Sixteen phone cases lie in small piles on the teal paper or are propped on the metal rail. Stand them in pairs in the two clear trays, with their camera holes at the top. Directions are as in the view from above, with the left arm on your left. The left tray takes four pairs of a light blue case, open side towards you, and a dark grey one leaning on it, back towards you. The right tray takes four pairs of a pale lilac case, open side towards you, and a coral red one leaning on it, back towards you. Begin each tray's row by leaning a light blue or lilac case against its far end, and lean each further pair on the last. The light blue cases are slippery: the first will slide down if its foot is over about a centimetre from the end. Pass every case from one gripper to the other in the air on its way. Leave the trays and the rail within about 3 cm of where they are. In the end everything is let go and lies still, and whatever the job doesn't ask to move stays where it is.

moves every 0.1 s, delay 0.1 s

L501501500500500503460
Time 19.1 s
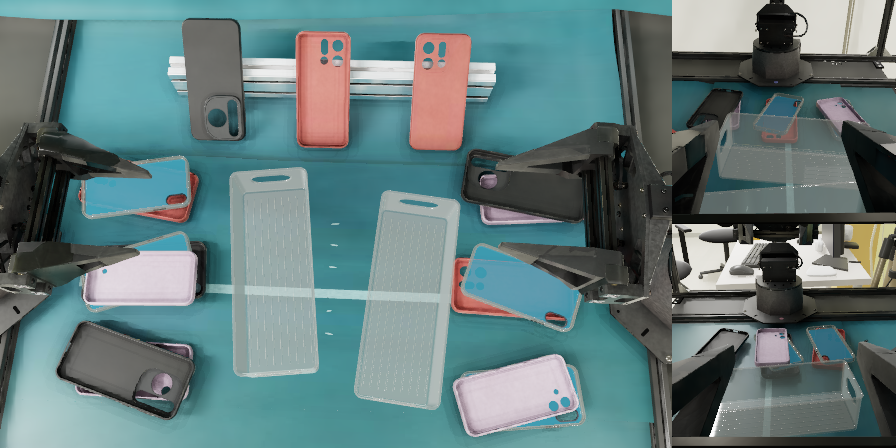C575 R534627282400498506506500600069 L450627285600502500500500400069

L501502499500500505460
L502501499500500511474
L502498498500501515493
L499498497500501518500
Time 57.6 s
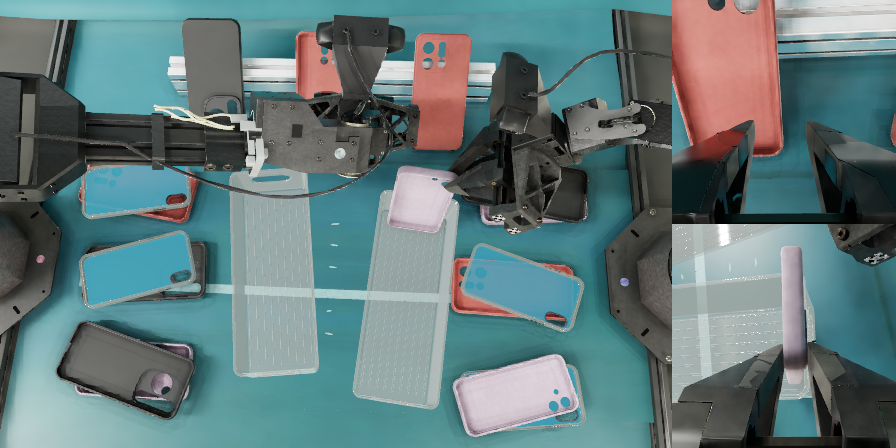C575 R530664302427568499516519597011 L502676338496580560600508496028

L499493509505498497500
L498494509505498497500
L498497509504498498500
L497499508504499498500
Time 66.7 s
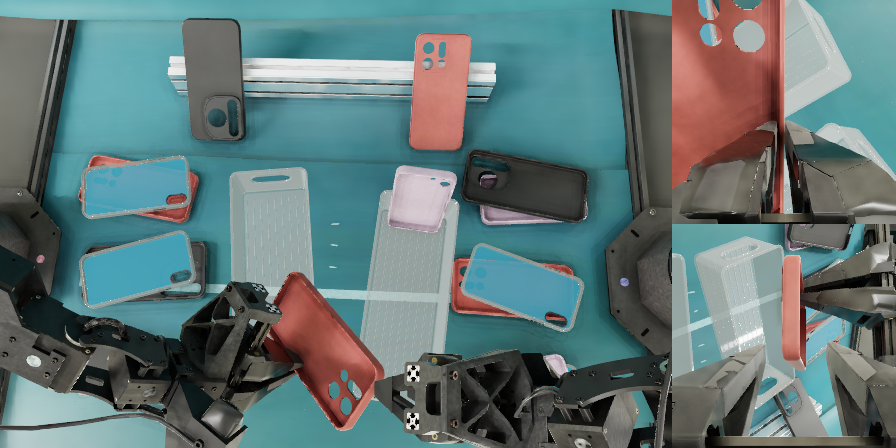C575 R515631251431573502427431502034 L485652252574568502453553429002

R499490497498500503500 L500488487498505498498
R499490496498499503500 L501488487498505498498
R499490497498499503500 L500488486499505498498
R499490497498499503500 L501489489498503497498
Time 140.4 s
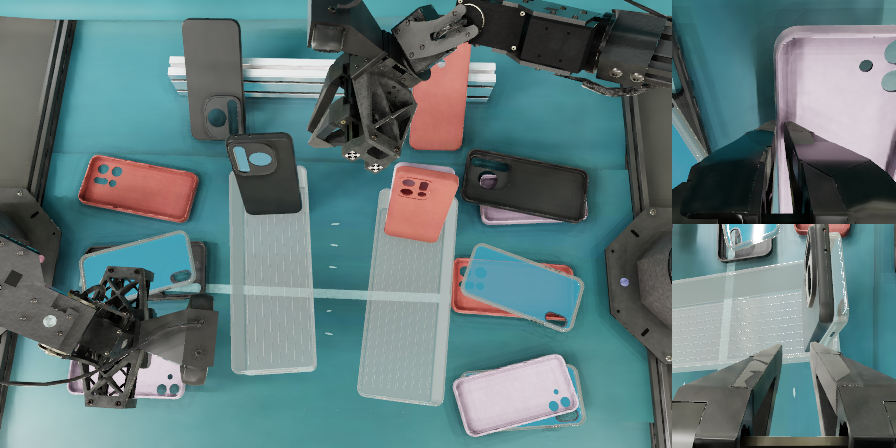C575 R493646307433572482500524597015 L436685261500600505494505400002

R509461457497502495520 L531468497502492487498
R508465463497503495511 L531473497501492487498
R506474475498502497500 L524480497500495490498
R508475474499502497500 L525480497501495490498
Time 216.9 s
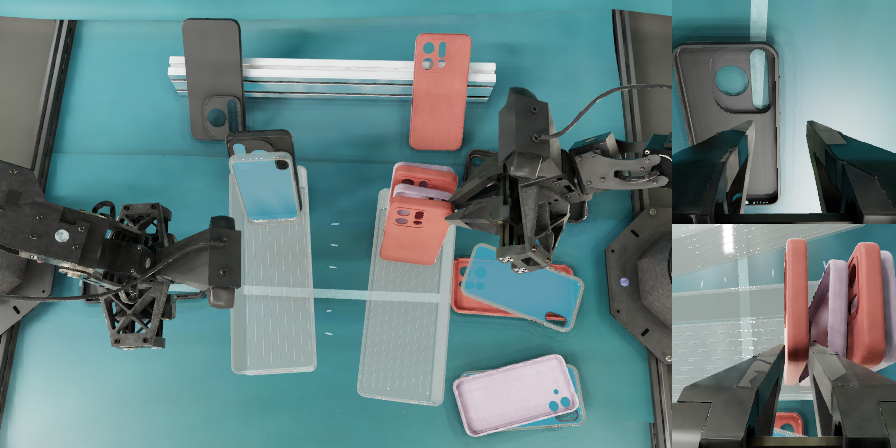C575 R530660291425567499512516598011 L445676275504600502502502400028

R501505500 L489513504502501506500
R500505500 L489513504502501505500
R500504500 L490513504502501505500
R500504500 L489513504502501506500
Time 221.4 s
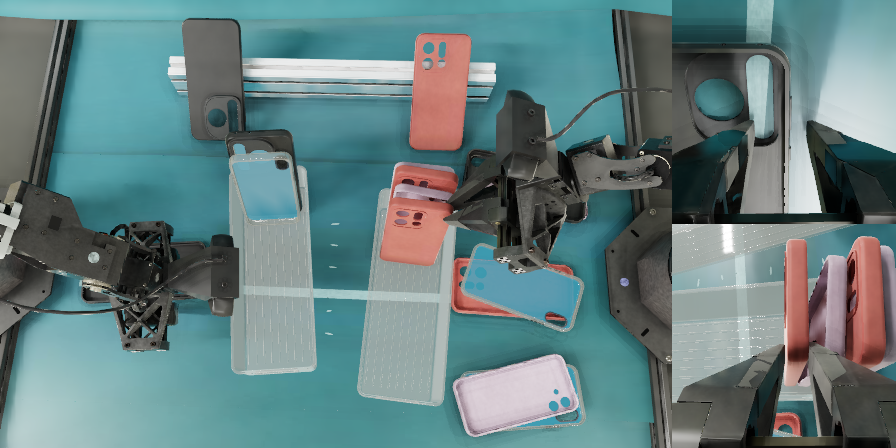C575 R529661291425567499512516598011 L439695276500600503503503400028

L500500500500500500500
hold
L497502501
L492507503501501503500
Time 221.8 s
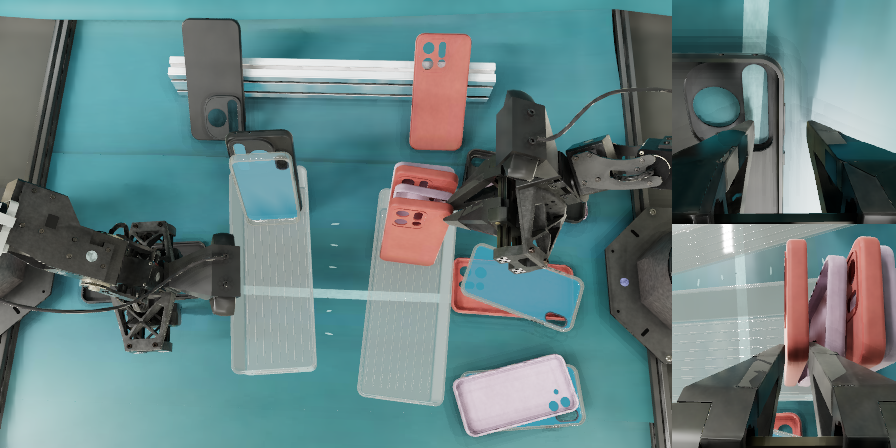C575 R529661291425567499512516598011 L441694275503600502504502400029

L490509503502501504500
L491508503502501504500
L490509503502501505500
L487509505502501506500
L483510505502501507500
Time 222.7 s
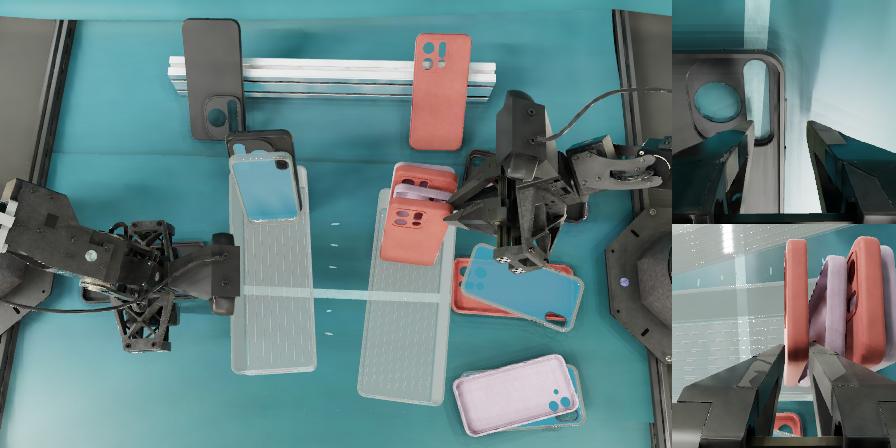C575 R529661291425567499512516598011 L441693276502600502503502400029

L480513506503501507500
L481515505503501507500
L482516505502502506500
L483517504502502506500
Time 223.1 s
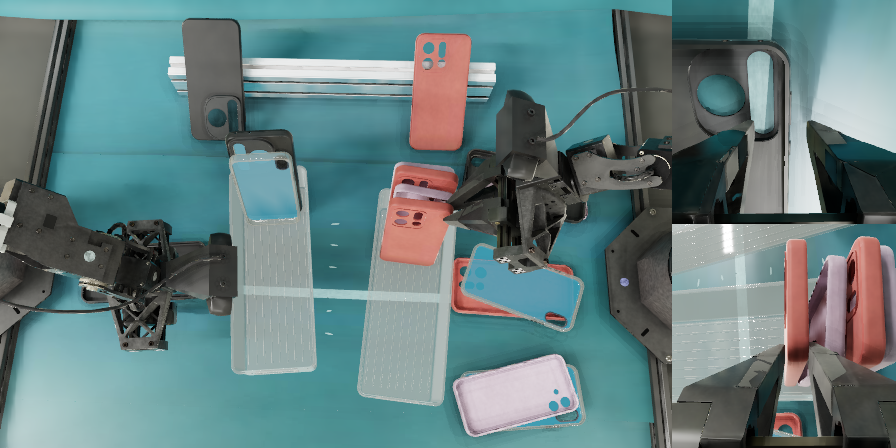C575 R529661291425567499512516598011 L439694276501600503503503400029

L483517505502501507500
L482518505502501508500
L482519505502501508500
L483518504502501507500
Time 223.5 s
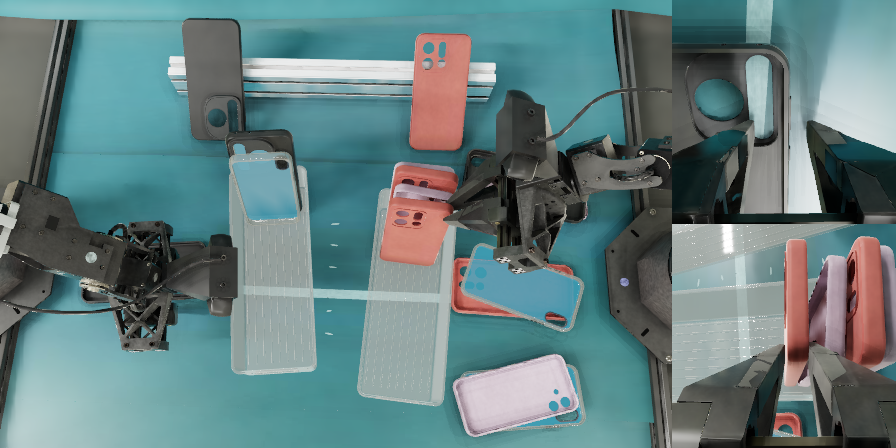C575 R529661291425567499512516598011 L440695276501600503503503400029

L482518504502502507500
L500500500500500500500
L500500500
L498502500
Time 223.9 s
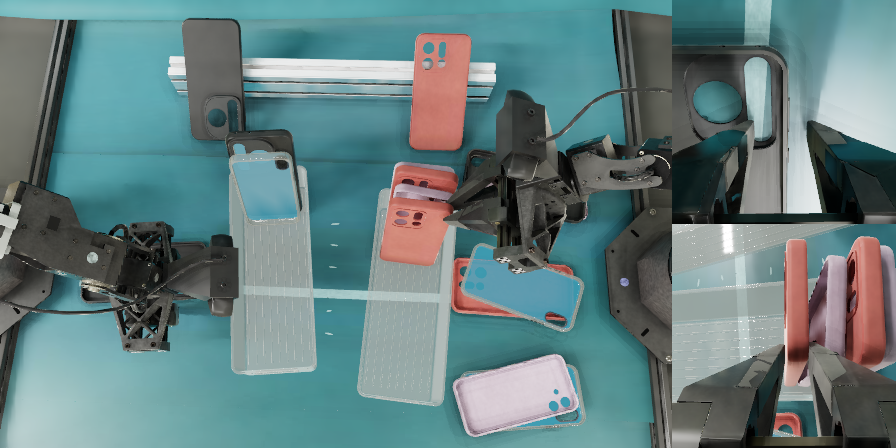C575 R529661291425567499512516598011 L441695276502600502503502400029

L493507503501501503500
L491508503502501504500
L491508503502501504500
L490509503501501504500
L490509503502501504500
L490509504502501504500
L489509504502501504500
L489509503502501504500
L489509504502501505500
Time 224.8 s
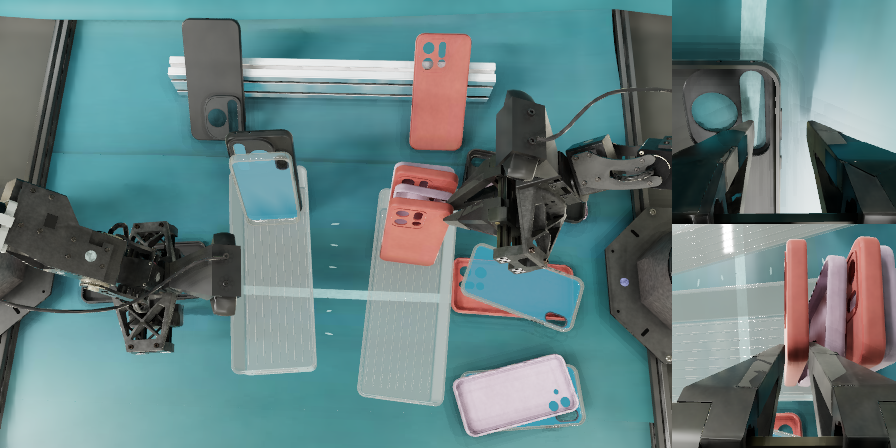C575 R529661291425567499512516598011 L442693275505600502504501400029

L488509503502501505500
L489509503502501505500
L489506503502501505500
L489503503502501504500
L489496504502502504500
L489491504502501505500
L488484506502501507500
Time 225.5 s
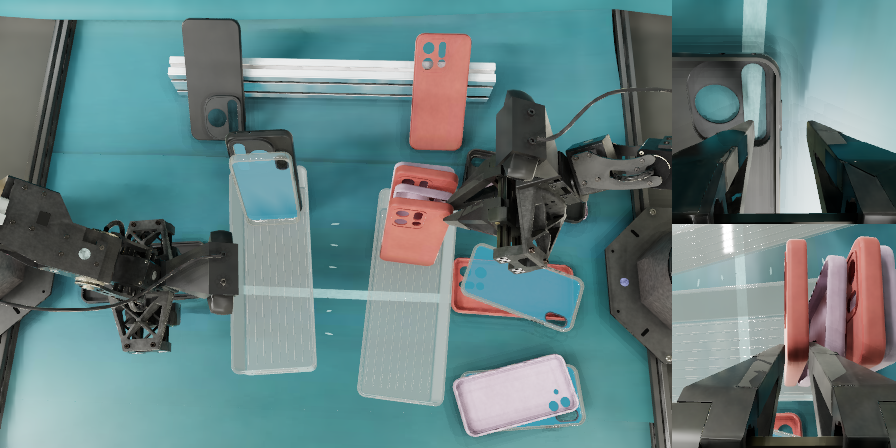C575 R529661291425567499512516598011 L442690275505600502504501400029

L488480506503502508500
L488484507503502508500
L488489508504502508500
L490498507503502507500
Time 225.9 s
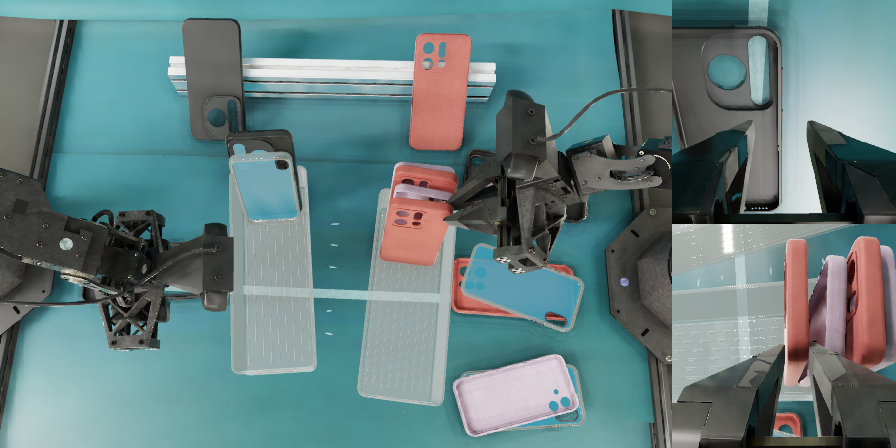C575 R529661291425567499512516598011 L441682276501600503503502400029

L492504506502501506500
L492508506502501505500
L492508506502500504500
L492509506502500505500
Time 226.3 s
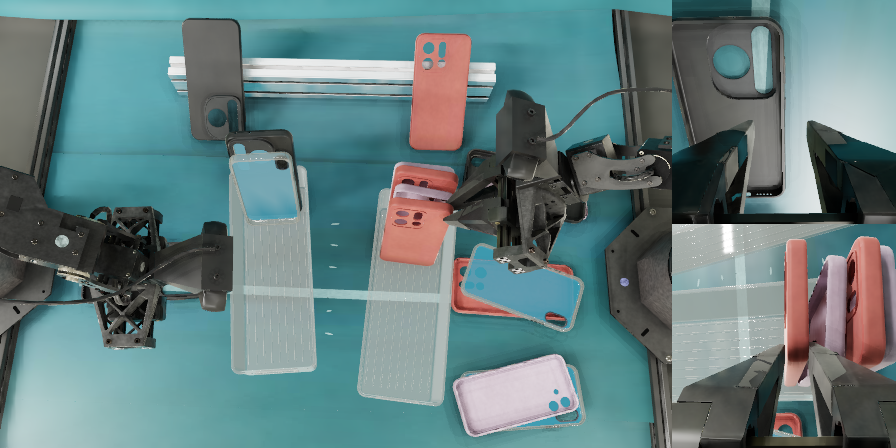C575 R529661291425567499512516598011 L440680276499600503502503400029

L492509506502500505500
L493509506502500504500
L492510506502500505500
L492509506502500505500
L492510506502500505500
L492510506502500505500
L493509505502500504500
L493509505502500504500
L492509506502500505500
L492510506502500505500
L492510506502500505500
L492510506502500505500
L493509506502500504500
L492510506502500505500
L492509506502500505500
L492509506502500505500
L493509505502500504500
L493509506502500504500
L492510506502500505500
L493509506502500504500
L491513506502500505500
L491515505502500505500
L490519505502500505500
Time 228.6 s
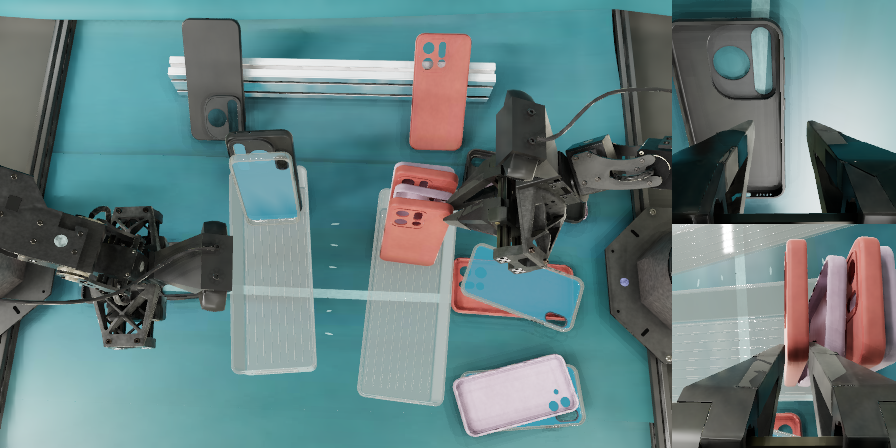C575 R529661291425567499512516598011 L441679276500600503502503400029

L488521505503500506500
L486523506503500507500
L485523506503500507500
L484524505502500507500
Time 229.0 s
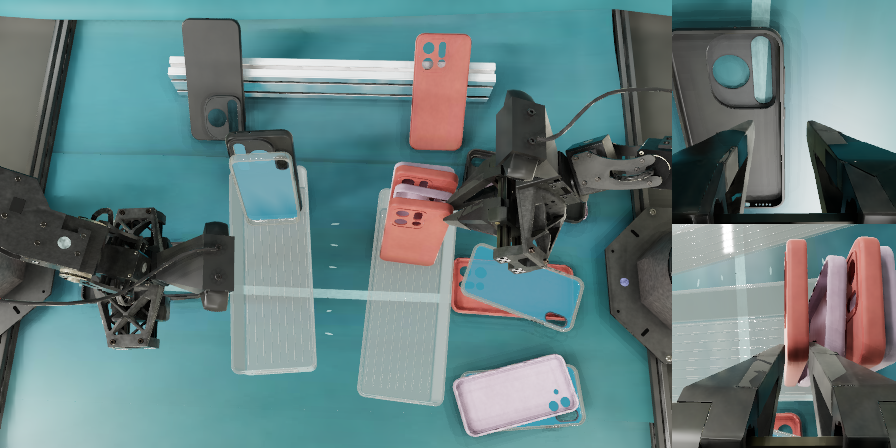C575 R529661291425567499512516598011 L441681276501600503502503400029

L484524505502500507500
L484524505503500508500
L484524504503500508500
L484524504502500507500
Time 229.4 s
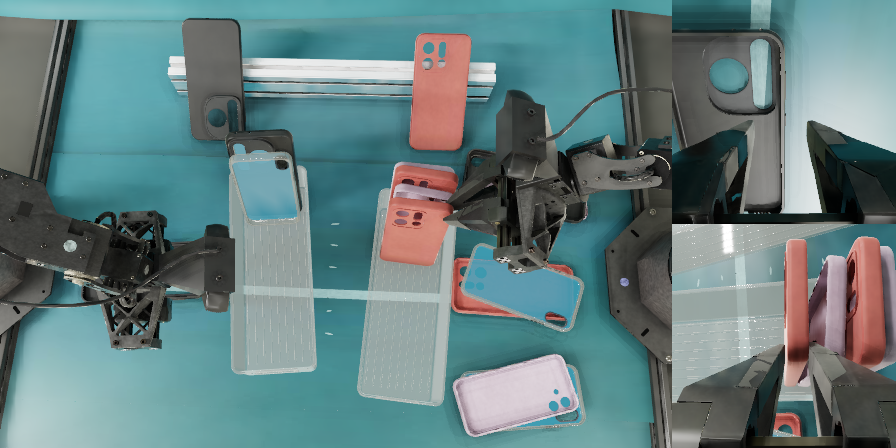C575 R529661291425567499512516598011 L441684276501600503503503400029

L484521505502500507500
L483521505503500507500
L483522504503501507500
L483523504503501507500
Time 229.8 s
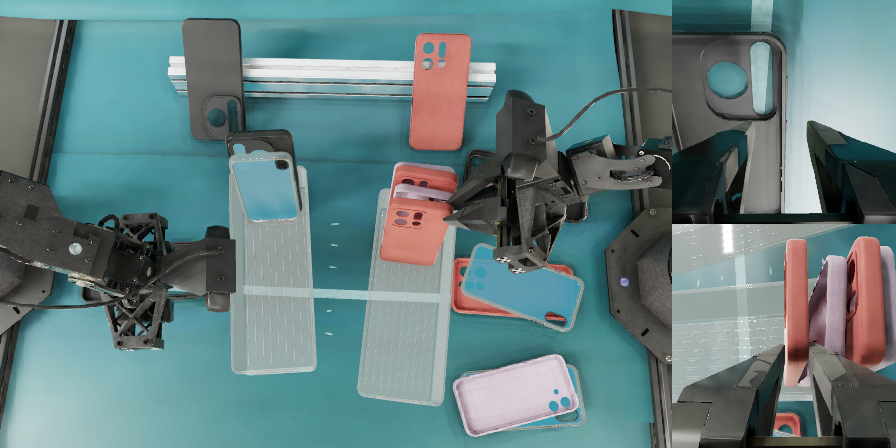C575 R529661291425567499512516598011 L441687276501600503504503400029

L482523504502501508500
L483523505502501508500
L483523505502501507500
L483522505503501507500
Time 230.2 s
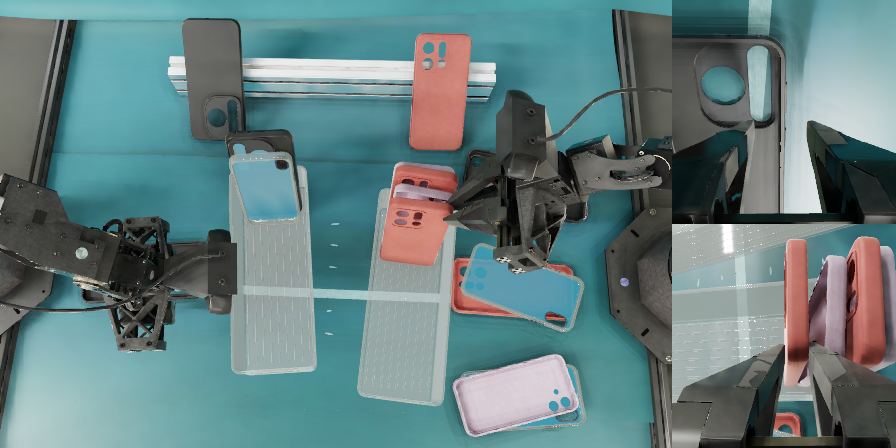C575 R529661291425567499512516598011 L440690276501600503504503400029

L483522504502501507500
L483522505502501507500
L483520505503501507500
L483519505503501507500
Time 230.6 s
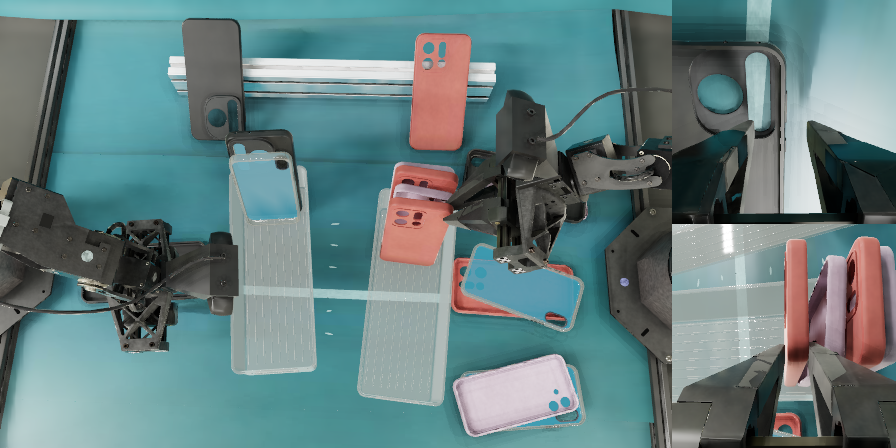C575 R529661291425567499512516598011 L440692276501600503504503400029

L482520505502501508500
L482519505502501508500
L482519505502501508500
L482519505503502507500
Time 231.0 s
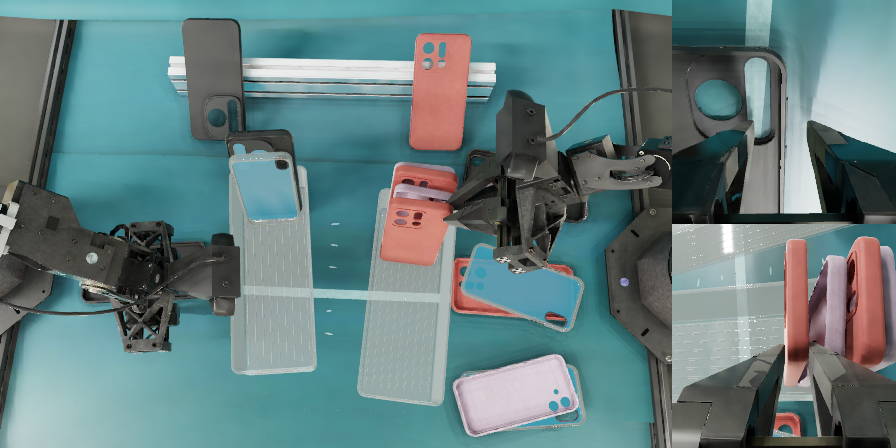C575 R529661291425567499512516598011 L440694276501600503504503400029

L483518505502502507500
L482519505502502507500
L482519505502501507500
L482519505503501507500
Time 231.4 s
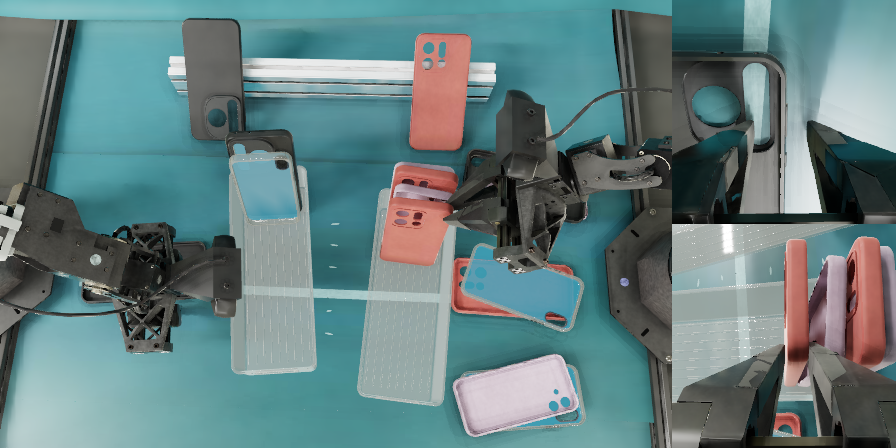C575 R529661291425567499512516598011 L441695276501600503504503400029

L500500500500500500500
L500500500
L498502501
L493507502501501503500
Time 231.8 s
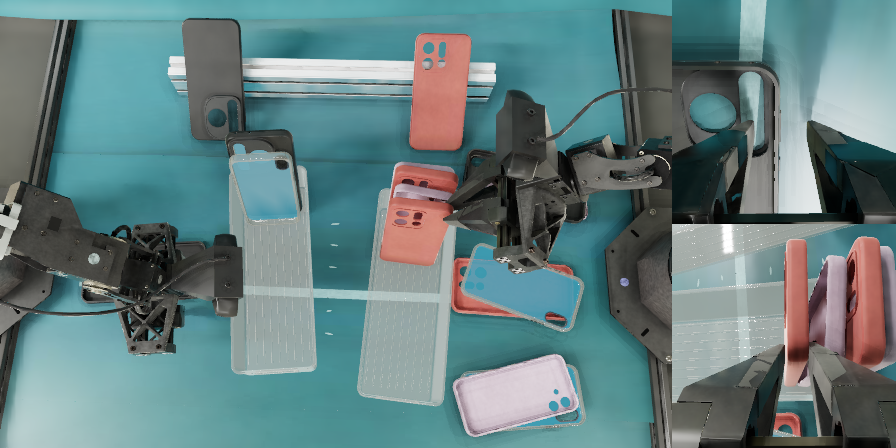C575 R529661291425567499512516598011 L443694275504600502505502400029

L491508503502501504500
L490509503502501504500
L491508504502501504500
L488509504502501505500
L484510505502501506500
L481511506503502507500
L479511506503502508500
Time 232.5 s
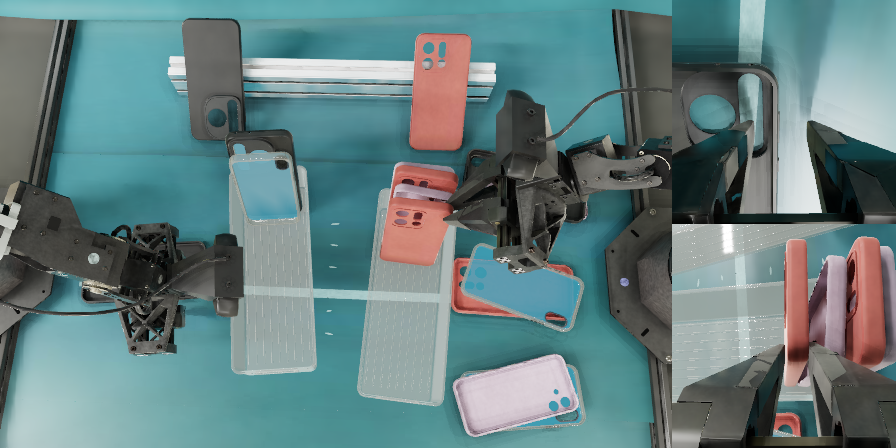C575 R529661291425567499512516598011 L443693275504600502505502400029

L477513506503502509500
L476514506503502509500
L478513505503502508500
L480514505503502508500
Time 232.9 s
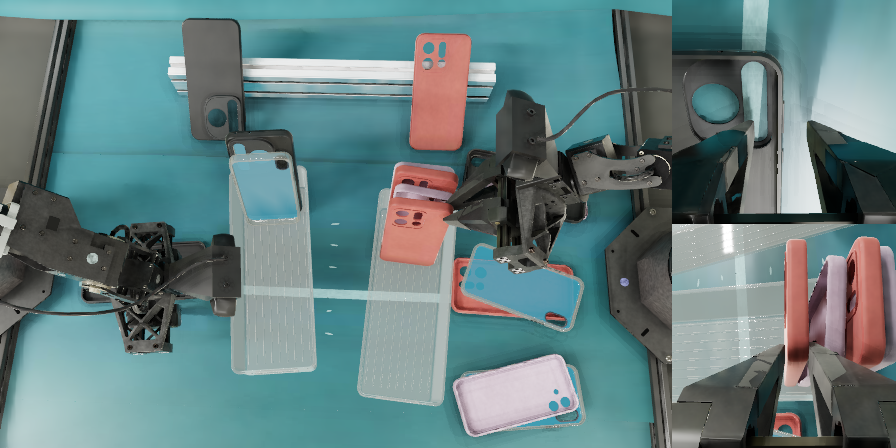C575 R529661291425567499512516598011 L441694275501600503504503400029

L482515505502501507500
L482516505502502507500
L483517505502501507500
L482518505502501507500
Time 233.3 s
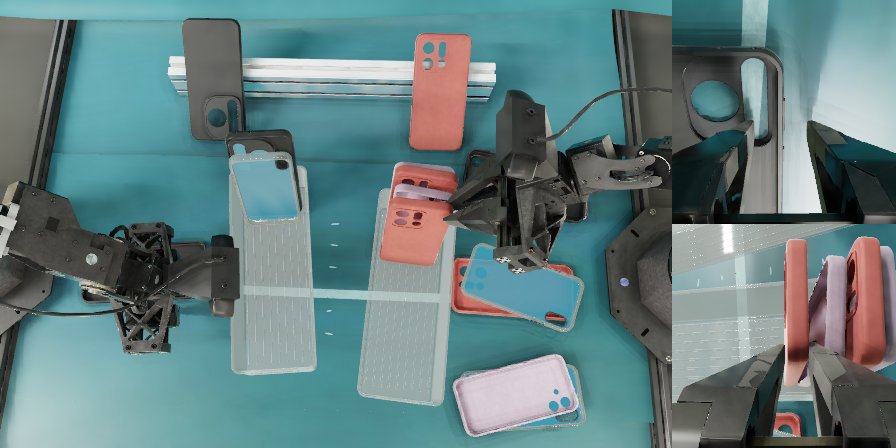C575 R529661291425567499512516598011 L440694275501600503504503400029

L482519505502501507500
L482519505502501507500
L482519505502501507500
L500500500500500500500
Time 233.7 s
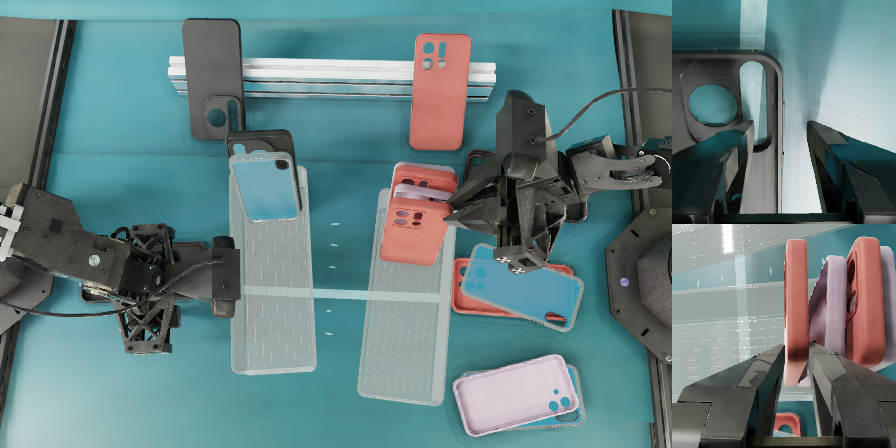C575 R529661291425567499512516598011 L440695275501600503504503400029

hold
L498502501
L493507503501501503500
L491508503502501503500
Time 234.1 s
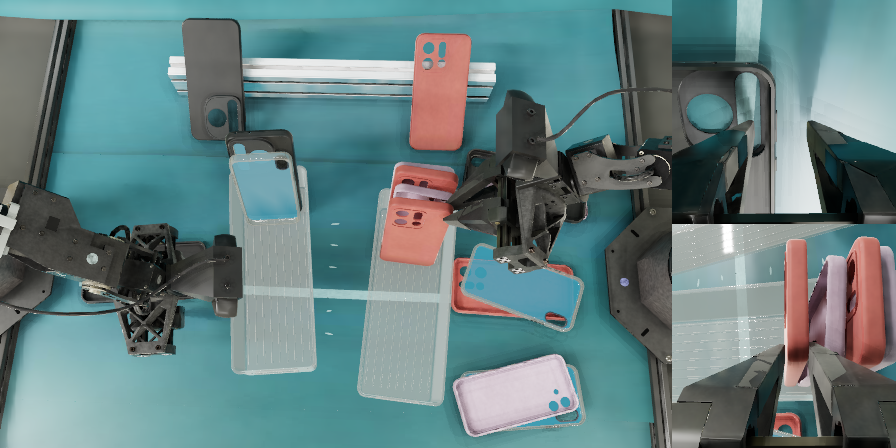C575 R529661291425567499512516598011 L443693274505600501505501400029

L491508503502501504500
L489510503502501505500
L490509504502501505500
L490509504502501504500
L489507504502501505500
L489504504501501505500
L489501504501501504500
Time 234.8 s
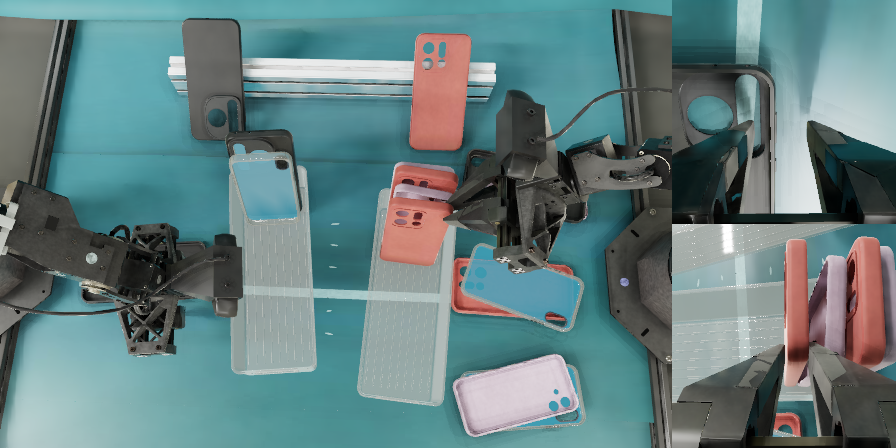C575 R529661291425567499512516598011 L443693274505600501505501400029

L490500504502501504500
L490503504502501504500
L490507504502501504500
L490510504502501505500
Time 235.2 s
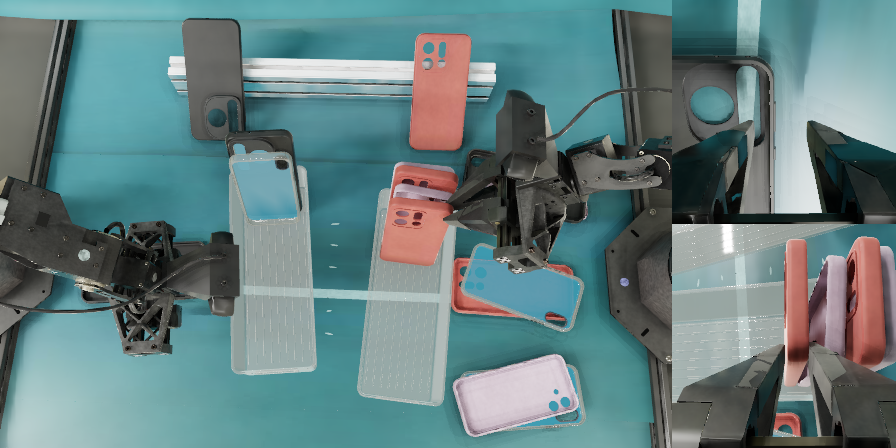C575 R529661291425567499512516598011 L443690274506600501505501400029

L487509505502501506500
L484508505502501506500
L483507506503501506500
L481506507503501507500
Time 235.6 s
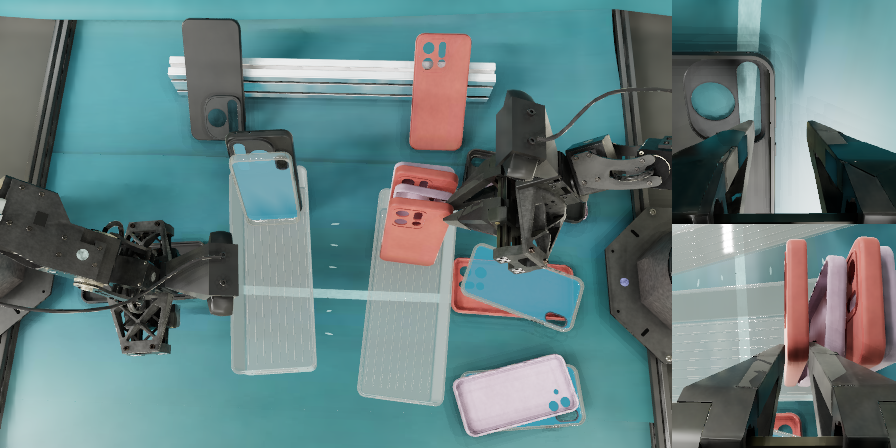C575 R529661291425567499512516598011 L442690274505600501504501400029

L480507507503502508500
L480511507503502509500
L480514506504503510500
L482518506503502509500
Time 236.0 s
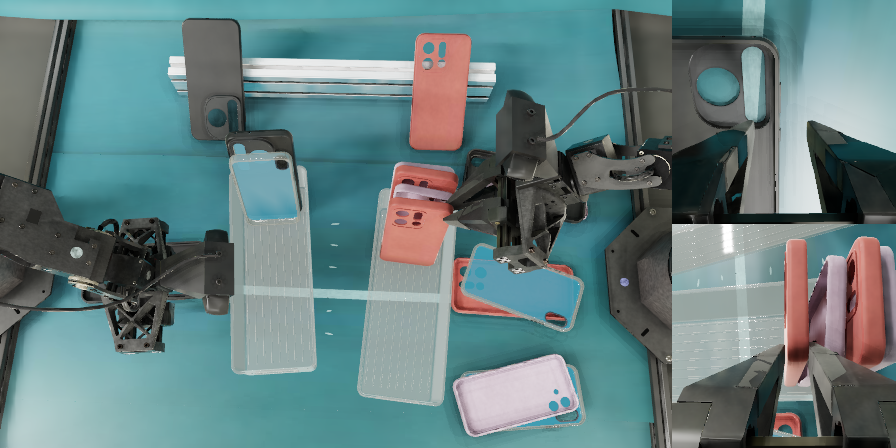C575 R529661291425567499512516598011 L440689275502600502504502400029

L485520506503502507500
L486521505503502507500
L484522505503502507500
L483522505502501507500
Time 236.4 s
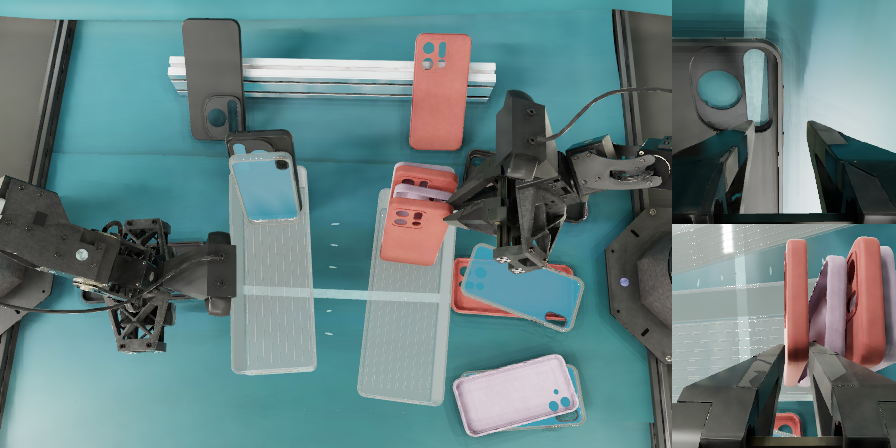C575 R529661291425567499512516598011 L440691275502600503503503400029

L483520505502501507500
L483519505502501507500
L483520505502501507500
L483520505502501507500
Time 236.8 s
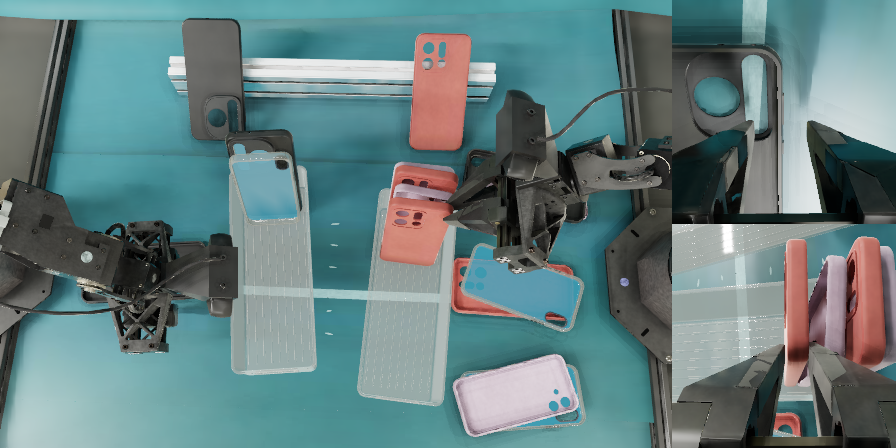C575 R529661291425567499512516598011 L441692275502600503503503400029

L482520505502502508500
L483518505503502507500
L482518505503501507500
L483518505502501507500
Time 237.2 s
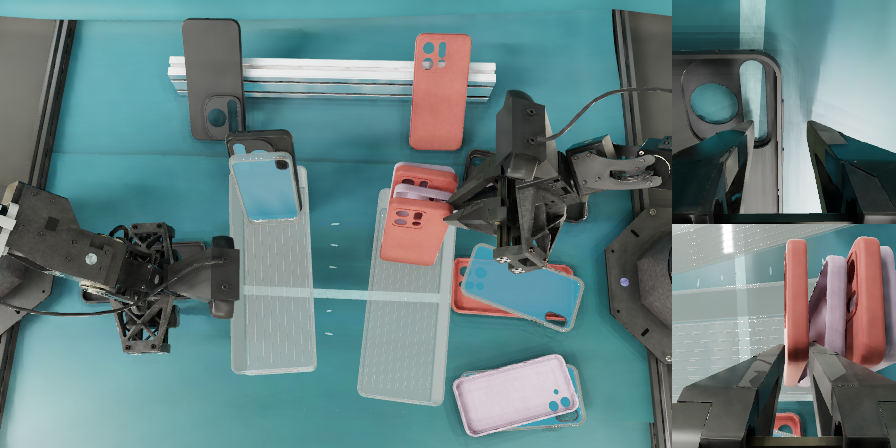C575 R529661291425567499512516598011 L441694275502600503503503400029

L482519505502501508500
L482519505502501508500
L481519505502501507500
L500500500500500500500
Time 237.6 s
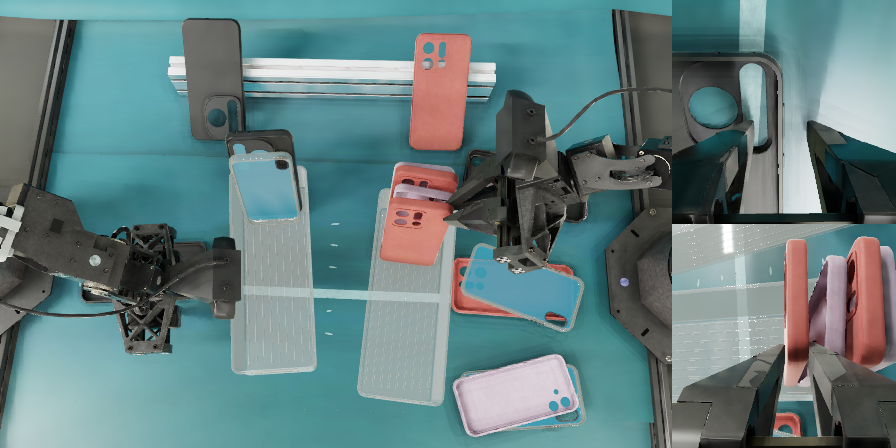C575 R529661291425567499512516598011 L441695275502600503503503400029

L500500500
L498502501
L492507503501501503500
L491508503502501504500
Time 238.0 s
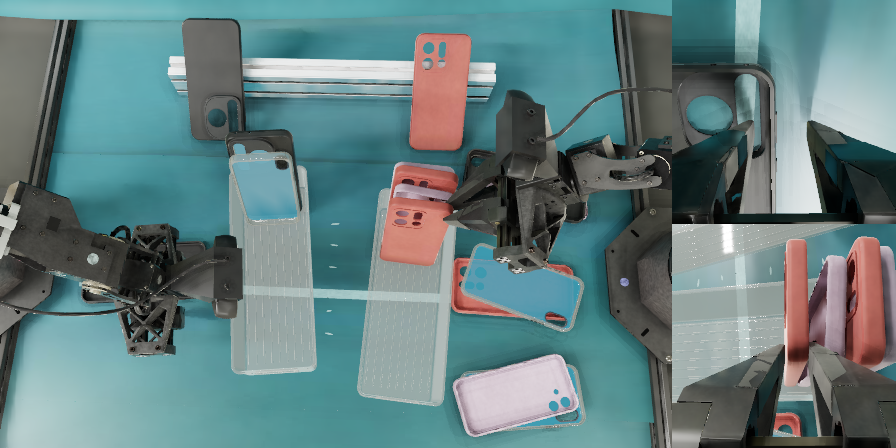C575 R529661291425567499512516598011 L443694274505600501504501400029

L491508504502501504500
L491509503502501504500
L490506504502501504500
L489503504502501505500
L490500504502501504500
L490501504502501504500
L490503504502501504500
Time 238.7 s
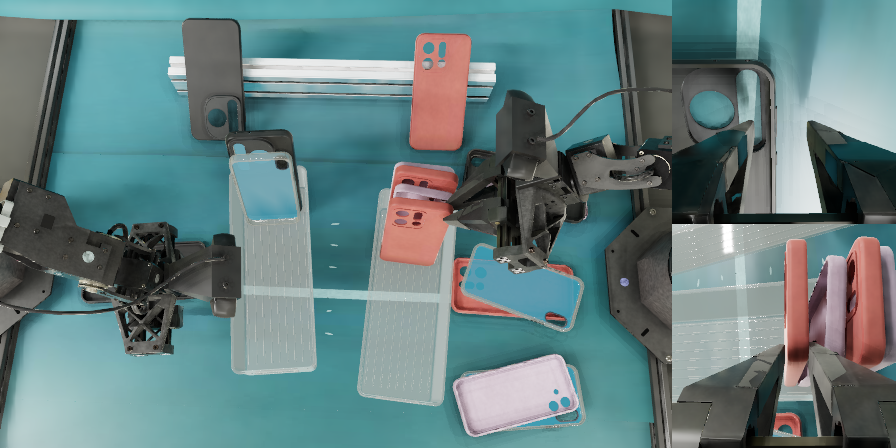C575 R529661291425567499512516598011 L443691274505600501504501400029

L490507504502501505500
L490509504502501505500
L488509505502501505500
L484508506502501506500
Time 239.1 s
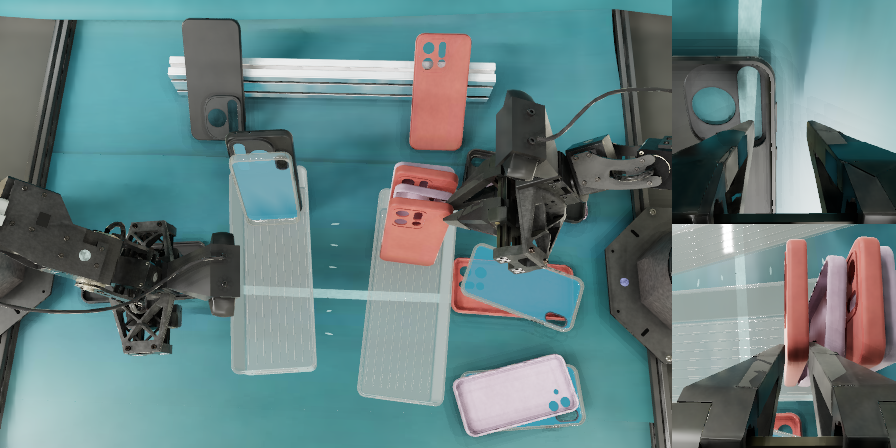C575 R529661291425567499512516598011 L443690274505600501504501400029

L483507506502501507500
L480507506503501507500
L479507507503501507500
L482508506503501507500
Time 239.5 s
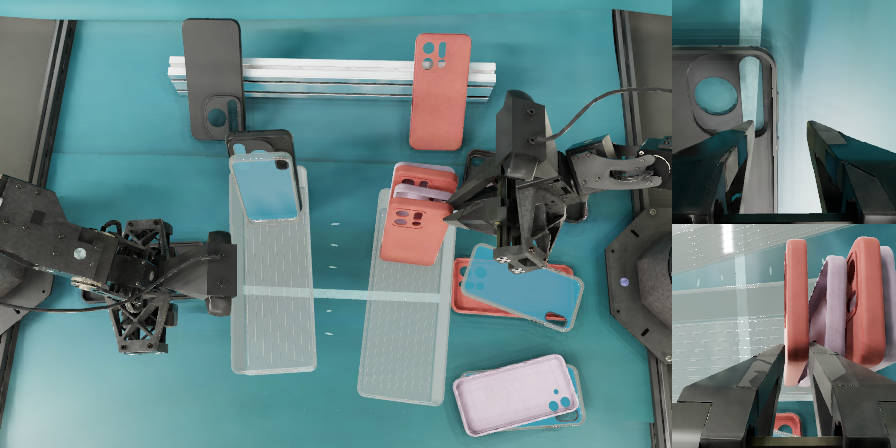C575 R529661291425567499512516598011 L442689275504600502503502400029

L481513506503501509500
L481516506504502510500
L482518506503501509500
L484520505503501508500
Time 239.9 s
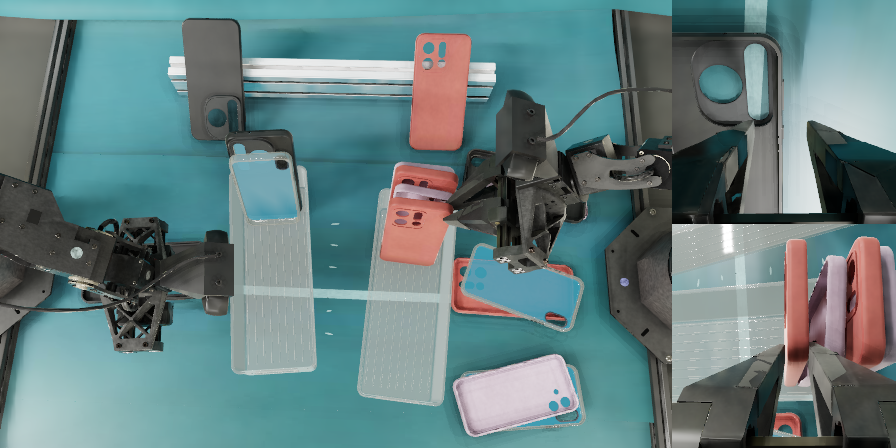C575 R529661291425567499512516598011 L440689275502600503503503400029

L485521505502501507500
L484522505502501507500
L484523505502501507500
L483520505503501508500
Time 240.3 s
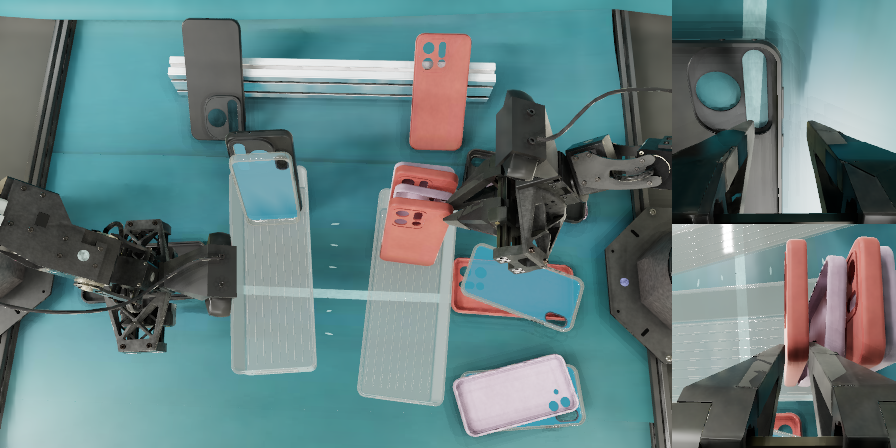C575 R529661291425567499512516598011 L440691275501600503503503400029

L483519505503501507500
L483519505502501507500
L483520505502501507500
L483519505502501507500
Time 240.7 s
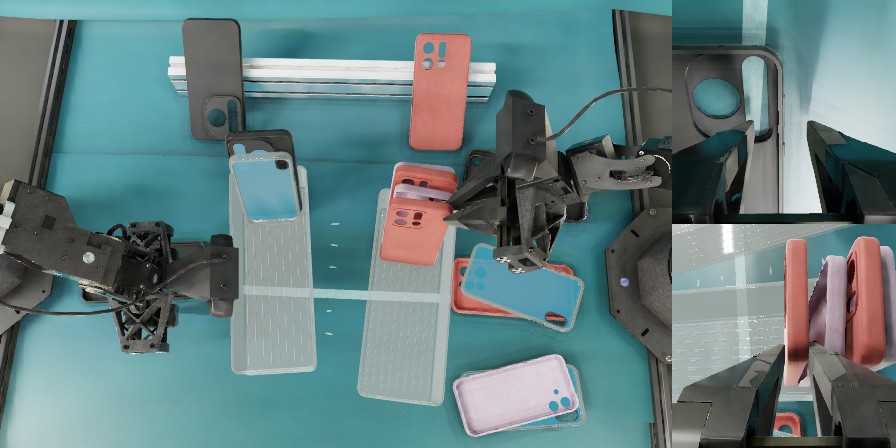C575 R529661291425567499512516598011 L440693275502600503503503400029

L482519505503501507500
L482519505503501508500
L482519505502501508500
L482518505502501507500
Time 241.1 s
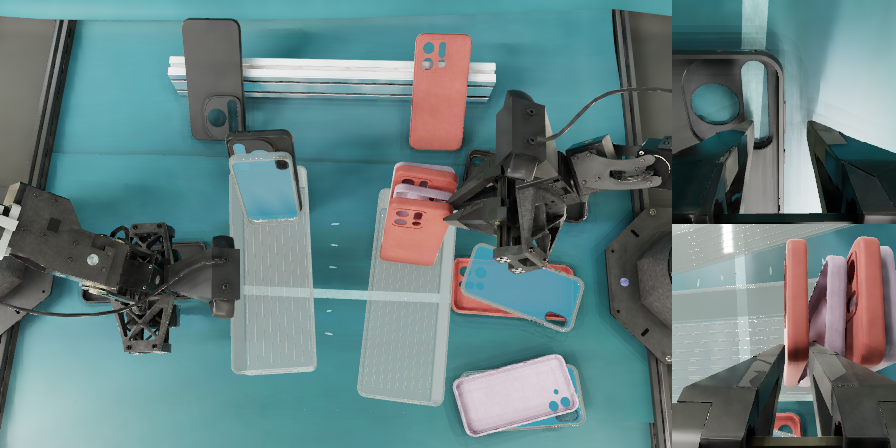C575 R529661291425567499512516598011 L440695275501600503503503400029

L482518505502501507500
L482518505502502507500
L500500500500500500500
L500500500
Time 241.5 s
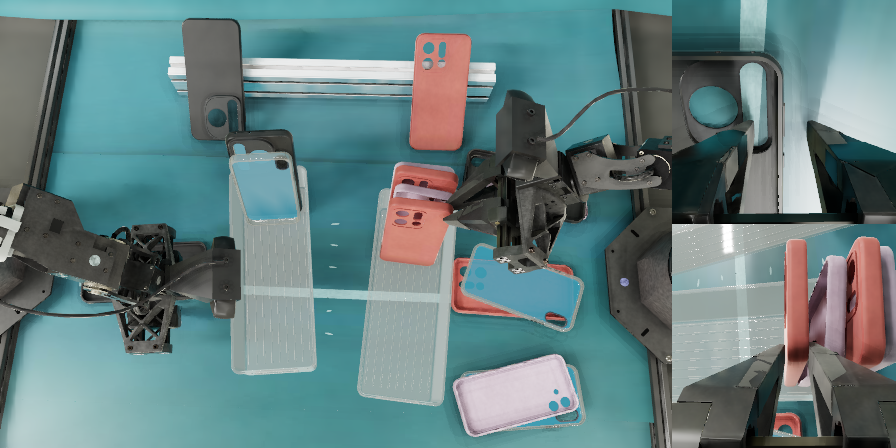C575 R529661291425567499512516598011 L441695275502600503504503400029

L498502501
L492507503501501504500
L491508503502501504500
L490508503502501504500
